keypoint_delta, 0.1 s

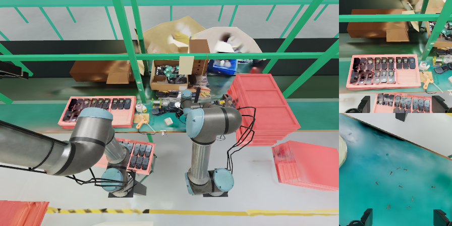R 117 1072 638, 0 100 -1, -92 -1 -39, 88. L -542 341 368, -1 87 49, 100 1 0, 88. Camera 1126, -1 85 53, 100 1 0

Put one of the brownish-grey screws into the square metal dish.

R545519486487500526515501479
